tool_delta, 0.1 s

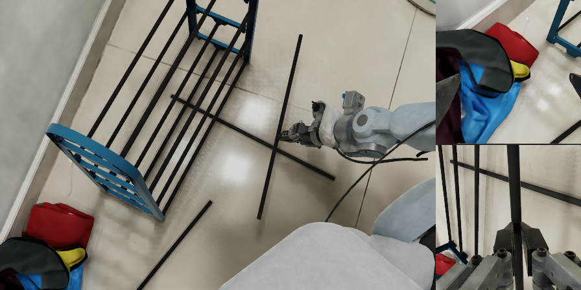R 158 1322 389, -60 78 16, 76 62 -19, 8. L -347 1221 -9, -27 59 76, 94 -1 34, 101. Camera 1455, 0 96 27, 100 0 0

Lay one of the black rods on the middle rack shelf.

R464454495509499500492
